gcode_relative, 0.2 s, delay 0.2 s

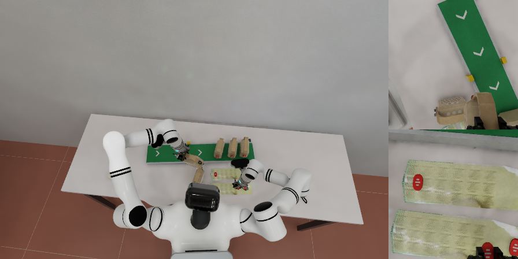R 246 -229 50, 3 4 -100, 14 -99 -3, 17. L 339 76 306, 12 -12 -99, 90 -41 16, 22. Camera -120 2 1398, 49 2 -87, 1 -100 -2

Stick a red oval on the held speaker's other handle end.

T1 G91 G1 X8.4 Y4.3 Z19.5 A4.6 B-3.0 C5.8 S10.0
T2 G91 G1 X0.7 Y-2.1 Z0.4 A1.2 B0.6 C0.8 S0.0
